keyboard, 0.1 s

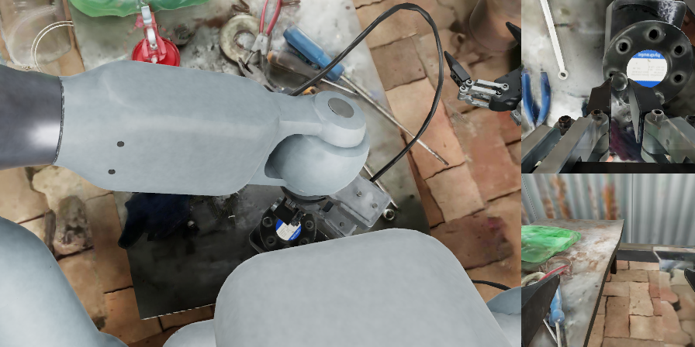R 306 842 422, -43 25 87, 90 0 44, 101. L 52 893 185, -1 100 -1, -61 -1 -79, 14. Camera 1072, 0 97 25, 100 0 0

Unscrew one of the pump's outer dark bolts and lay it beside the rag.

L> a2 r20 w1 q1 x14
